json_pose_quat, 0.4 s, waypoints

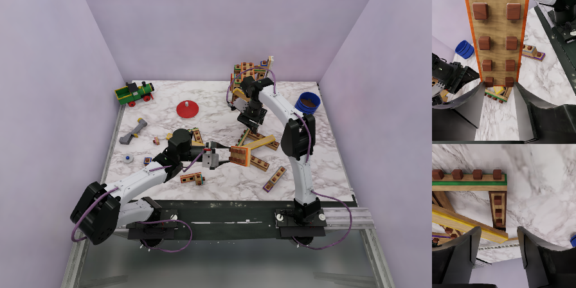R 401 -150 95, 1 1 -100, 86 -50 0, 61. L 194 3 218, 1 -99 -11, -86 5 -50, 45. Camera -161 69 939, 48 -3 -87, -1 -100 2
{"right": {"position": [0.401, -0.150, 0.095], "rotation": [0.002, -0.867, -0.498, -0.007], "gripper": 0.061}, "left": {"position": [0.194, 0.003, 0.218], "rotation": [0.329, 0.372, -0.645, 0.581], "gripper": 0.045}}

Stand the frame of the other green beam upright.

{"right": {"position": [0.403, -0.149, 0.033], "rotation": [0.002, -0.867, -0.498, -0.009], "gripper": 0.060}, "left": {"gripper": 0.000}}
